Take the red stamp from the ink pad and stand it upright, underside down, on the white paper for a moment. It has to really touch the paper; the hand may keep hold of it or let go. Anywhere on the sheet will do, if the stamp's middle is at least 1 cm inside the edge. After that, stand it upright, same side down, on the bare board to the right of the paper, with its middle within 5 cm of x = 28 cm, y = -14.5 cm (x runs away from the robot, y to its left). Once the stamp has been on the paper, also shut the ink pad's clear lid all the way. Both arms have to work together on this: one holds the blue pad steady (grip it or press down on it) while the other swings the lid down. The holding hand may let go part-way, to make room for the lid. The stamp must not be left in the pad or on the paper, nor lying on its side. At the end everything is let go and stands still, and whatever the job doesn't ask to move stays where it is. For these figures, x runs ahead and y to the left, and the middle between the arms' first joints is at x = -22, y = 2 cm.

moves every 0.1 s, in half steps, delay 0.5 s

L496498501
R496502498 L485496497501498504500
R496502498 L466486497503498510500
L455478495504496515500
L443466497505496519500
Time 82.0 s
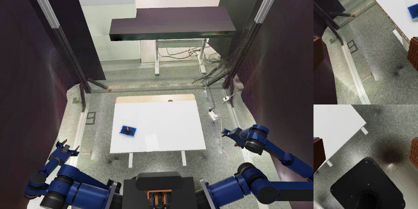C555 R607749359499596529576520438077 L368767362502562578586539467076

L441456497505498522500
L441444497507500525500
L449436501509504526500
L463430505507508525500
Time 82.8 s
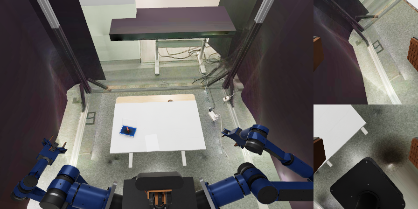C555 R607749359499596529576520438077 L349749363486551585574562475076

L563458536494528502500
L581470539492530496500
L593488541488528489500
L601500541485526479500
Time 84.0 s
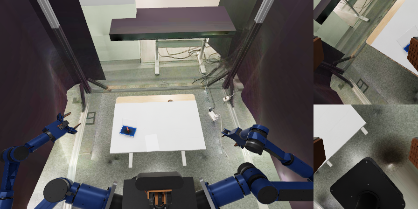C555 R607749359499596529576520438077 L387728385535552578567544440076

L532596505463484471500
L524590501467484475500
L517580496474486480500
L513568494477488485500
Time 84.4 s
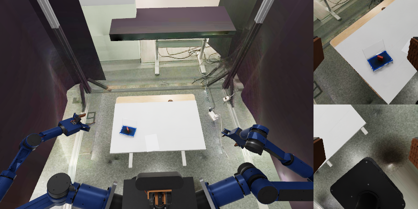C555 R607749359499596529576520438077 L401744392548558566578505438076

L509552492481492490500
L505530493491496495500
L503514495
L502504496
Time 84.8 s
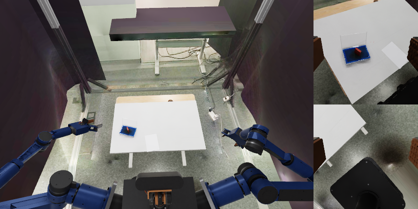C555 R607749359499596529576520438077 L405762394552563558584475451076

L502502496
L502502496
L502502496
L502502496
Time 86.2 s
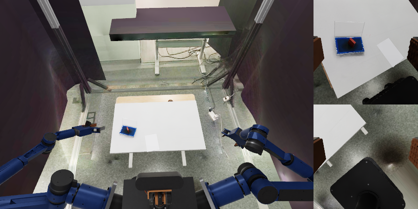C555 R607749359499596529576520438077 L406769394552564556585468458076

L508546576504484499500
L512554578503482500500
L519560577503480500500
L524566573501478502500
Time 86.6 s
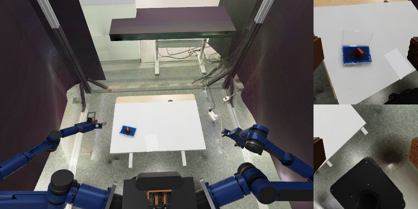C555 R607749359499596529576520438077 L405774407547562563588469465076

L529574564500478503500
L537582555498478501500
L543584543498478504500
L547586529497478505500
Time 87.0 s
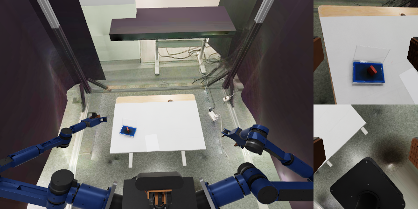C555 R607749359499596529576520438077 L406785425536561571593470478076

L554586515495478507500
L557584500496478508500
L563580485495480509500
L563574472493482511500
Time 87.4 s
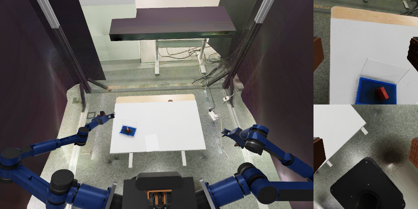C555 R607749359499596529576520438077 L411801438520561576596474496076

L564564461493484511500
L559556455493484511500
L558548450495486509500
L554538446495488509500
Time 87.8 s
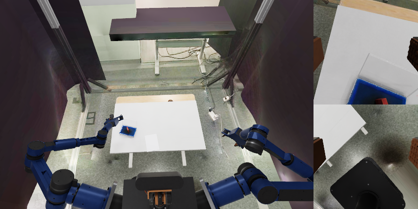C555 R607749359499596529576520438077 L421819440501564576597481515076

L547530446494490508500
L539522453494492508500
L531516459495494507500
L524510470497496505500
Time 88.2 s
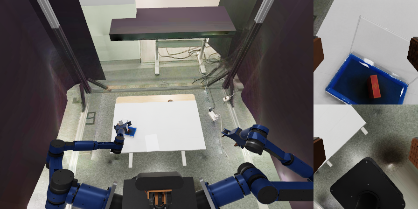C555 R607749359499596529576520438077 L432831431485567573596491528076

L515506483
L508504494
hold
hold
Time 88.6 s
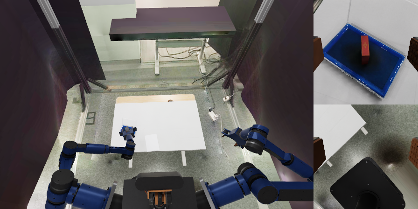C555 R607749359499596529576520438077 L440836421476568569594498535076

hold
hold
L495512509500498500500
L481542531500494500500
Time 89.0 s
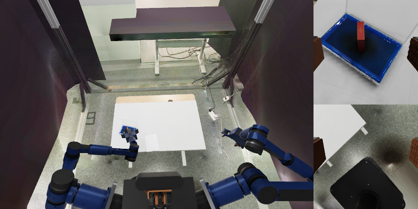C555 R607749359499596529576520438077 L441837419474569568593499536076

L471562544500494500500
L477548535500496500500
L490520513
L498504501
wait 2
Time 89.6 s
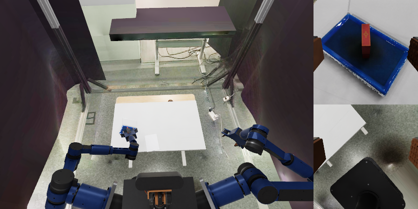C555 R607749359499596529576520438077 L437844425472569567592500539076

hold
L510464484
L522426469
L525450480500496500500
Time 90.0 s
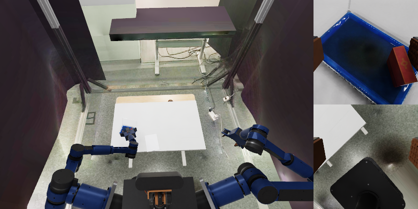C555 R607749359499596529576520438077 L436847426471569567592500540076

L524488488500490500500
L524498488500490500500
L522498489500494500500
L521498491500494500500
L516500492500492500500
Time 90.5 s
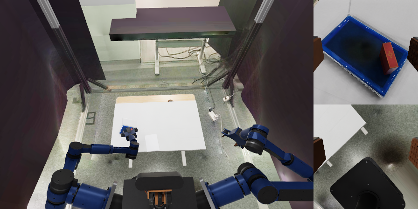C555 R607749359499596529576520438077 L440838422471569566591500541076

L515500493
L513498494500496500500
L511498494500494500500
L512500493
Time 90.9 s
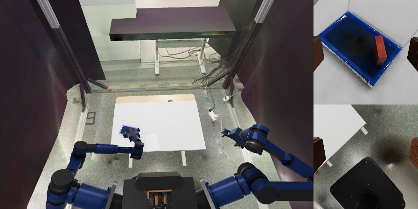C555 R607749359499596529576520438077 L444838420466569564588500547076

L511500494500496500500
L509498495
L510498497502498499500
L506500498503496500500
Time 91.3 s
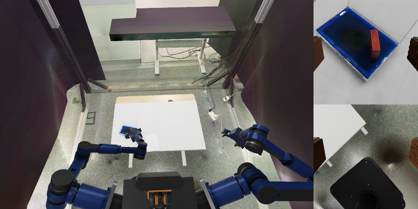C555 R607749359499596529576520438077 L447838418463569562586500551076

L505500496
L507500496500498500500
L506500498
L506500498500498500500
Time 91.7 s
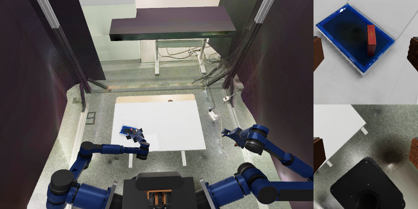C555 R607749359499596529576520438077 L449838417462569562585500553076

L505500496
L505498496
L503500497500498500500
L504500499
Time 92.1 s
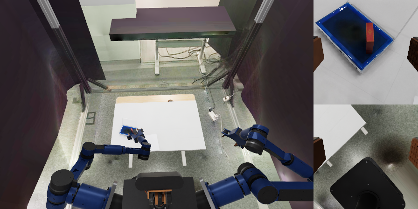C555 R607749359499596529576520438077 L450838416461568562584500554076

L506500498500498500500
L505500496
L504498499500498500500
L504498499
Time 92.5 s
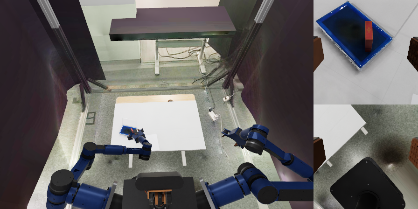C555 R607749359499596529576520438077 L451837416460568561583500555076

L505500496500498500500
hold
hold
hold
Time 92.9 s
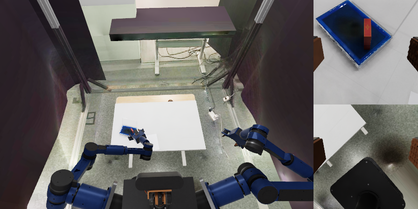C555 R607749359499596529576520438077 L451837415459568560582500557076

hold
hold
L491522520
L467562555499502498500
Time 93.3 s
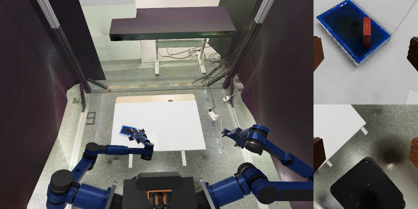C555 R607749359499596529576520438077 L452837415458568560582500557076

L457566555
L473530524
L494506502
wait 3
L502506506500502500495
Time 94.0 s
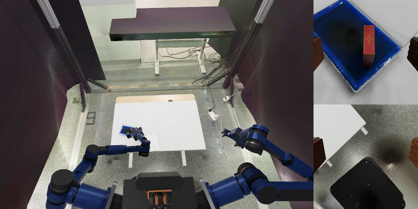C555 R607749359499596529576520438077 L445847424458568560582500558076

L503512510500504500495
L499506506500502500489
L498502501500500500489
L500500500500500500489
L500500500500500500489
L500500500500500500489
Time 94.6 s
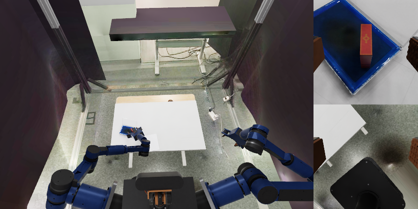C555 R607749359499596529576520438077 L446848425459568561583500556072

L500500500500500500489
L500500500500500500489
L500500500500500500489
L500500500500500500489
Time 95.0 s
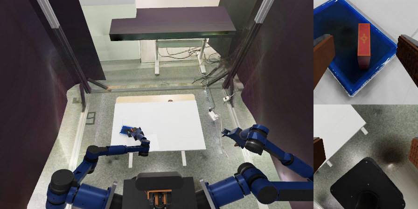C555 R607749359499596529576520438077 L446849426460568561583500556056

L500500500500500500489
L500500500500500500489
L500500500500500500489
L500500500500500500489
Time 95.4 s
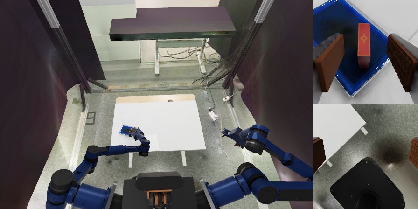C555 R607749359499596529576520438077 L446849426460568561583500556038

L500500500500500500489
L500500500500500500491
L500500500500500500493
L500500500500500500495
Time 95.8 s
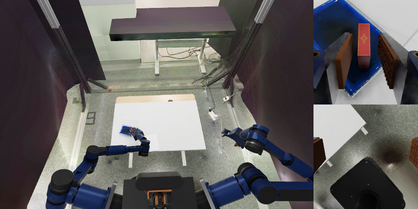C555 R607749359499596529576520438077 L446849426460568561583500556021

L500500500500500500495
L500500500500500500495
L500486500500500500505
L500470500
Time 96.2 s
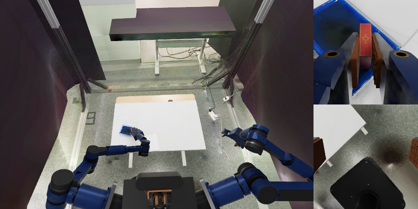C555 R607749359499596529576520438077 L446849426460568561583500556010

L515464496
L527464488
L518480493
L506496501
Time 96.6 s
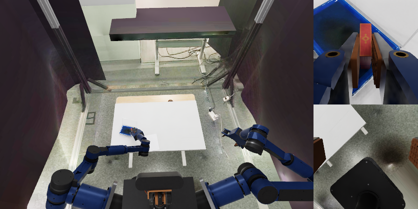C555 R607749359499596529576520438077 L447848425460569561583499555010

hold
hold
L514508499498508501500
L555524491498532501500
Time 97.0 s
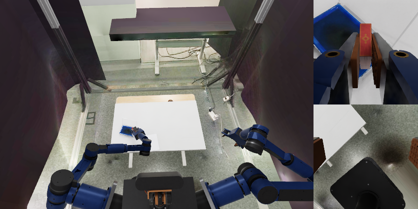C555 R607749359499596529576520438077 L450841424460569561583499555010

L602538473497558500500
L632542447497572500500
L637532427500572500500
L620522423502562499500
L574510445502538499500
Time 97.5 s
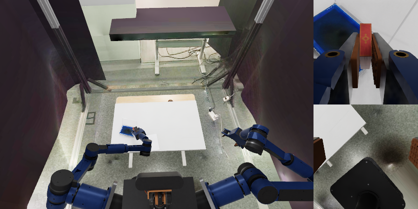C555 R607749359499596529576520438077 L455843424466568565589500546010

L524504478500512500500
L503502497
hold
hold
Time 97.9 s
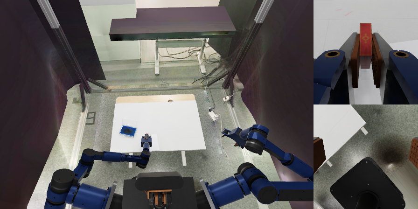C555 R607749359499596529576520438077 L485850410505568573600500493010

hold
hold
L500502500
L500504500
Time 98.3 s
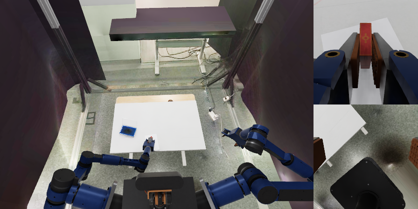C555 R607749359499596529576520438077 L487850407508569572599500488010

L502504499
L502504499
L500506500
L500506500
L500504500
L500504500
L500504500
L500504500
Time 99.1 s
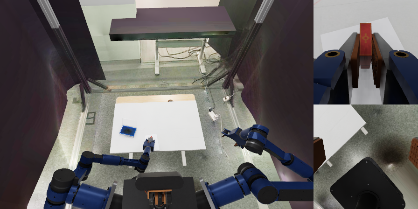C555 R607749359499596529576520438077 L488851407509568572599500488010

L500506500
L500506500
L500500500
L500500500
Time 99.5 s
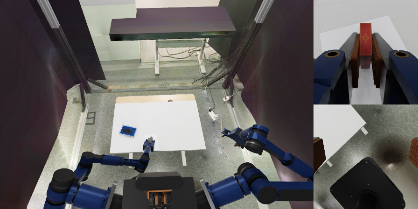C555 R607749359499596529576520438077 L488852407509568572599501488010

L500500500
L500498500
hold
hold
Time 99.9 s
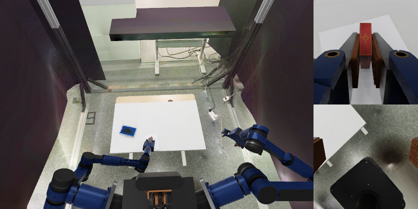C555 R607749359499596529576520438077 L488852408509568573599501488010

hold
hold
hold
hold
hold
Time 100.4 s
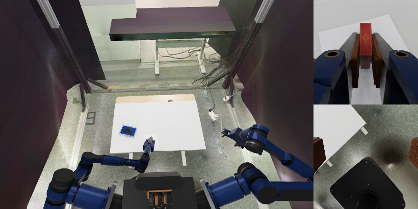C555 R607749359499596529576520438077 L488852408509568573599501488010

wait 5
L500484500
L500470500
L520460502
L541454503
L530472502
L508492501
L500500500
hold
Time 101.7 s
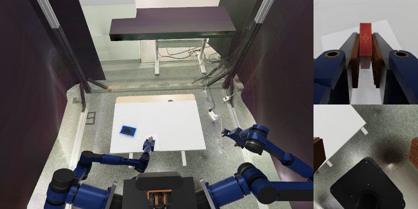C555 R607749359499596529576520438077 L489848408509569572599500488010

hold
hold
L511504501500504500500
L539514507498512501500
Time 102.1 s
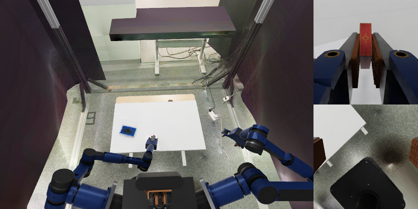C555 R607749359499596529576520438077 L494844408509568572599500487010

L573524510496524501500
L598526510496532501500
L611524510498536501500
L620516505500538497500
L612506501500536497500
L597500498503532497500
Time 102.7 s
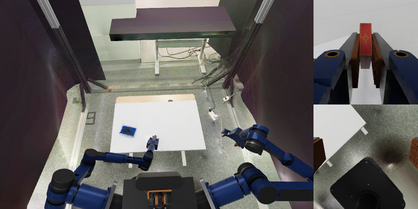C555 R607749359499596529576520438077 L501847409516570570597501477010

L576494498505526496500
L543494499502514499500
L516496500
L504498499
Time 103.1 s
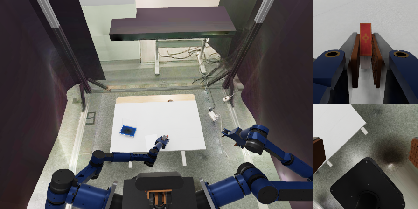C555 R607749359499596529576520438077 L526851410536570562587500450010

hold
hold
hold
R500500500500500500460 L500502500
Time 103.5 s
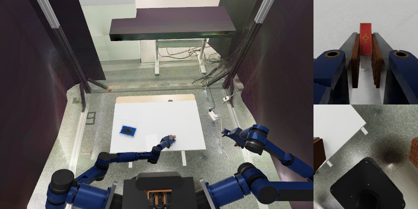C555 R607749359499596529576520438077 L537850410544569558580500440010

R500500500500500500460 L500504500
R500500500500500500460 L500506500
R500500500500500500460 L500506500
R500500500500500500477 L500504500
R500500500500500500491 L500504500
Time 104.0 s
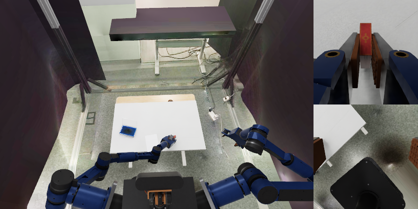C555 R607749359499596529576520438067 L537850410544569558580500440010

L500506500
L500506500
L502506499
L500504500
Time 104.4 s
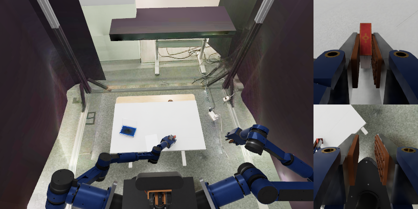C555 R607749359499596529576520438003 L537851410544569558580500440010

L500504500
L500506500
L500500500
L500500500
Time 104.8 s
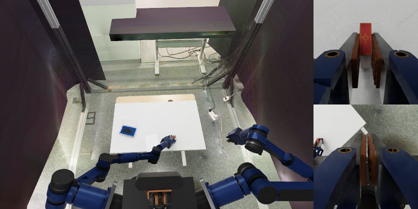C555 R607749359499596529576520438002 L537852410544569558580500440010

hold
L499500498
L499498498
L500496500
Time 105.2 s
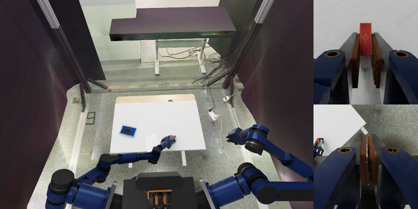C555 R607749359499596529576520438002 L537852410544568558580500440010

hold
hold
hold
hold
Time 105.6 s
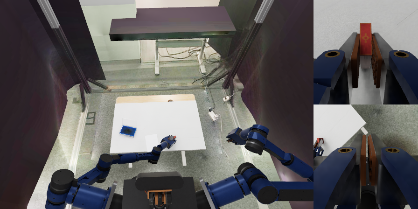C555 R607749359499596529576520438002 L537852410544568558580500440010

L500500500500500500519
L500500500500500500519
L500500500500500500514
hold
hold
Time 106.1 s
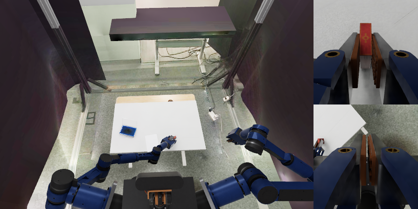C555 R607749359499596529576520438002 L538852409545569557580499440010

hold
hold
L495458494
L489414486
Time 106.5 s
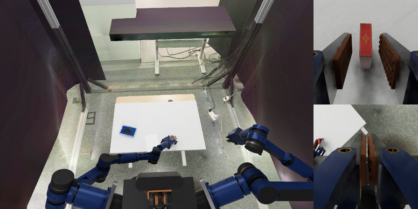C555 R607749359499596529576520438002 L538852409545569557580499440027

L463416499
L440430512
L433434516
L435434515
L431436517
L433434516
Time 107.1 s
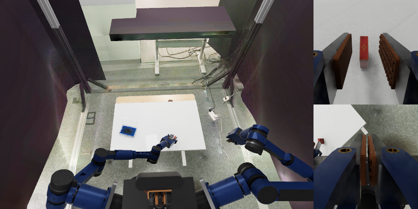C555 R607749359499596529576520438002 L534839407545569557579499439027

L459462513
L489492506
hold
hold
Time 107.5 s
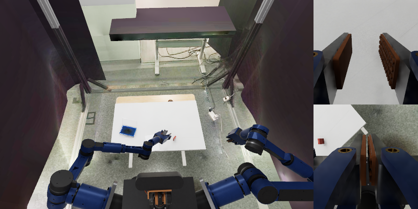C555 R607749359499596529576520438002 L520825410545569557580499439027

hold
hold
L476512509497500503500
L417544531492496509500
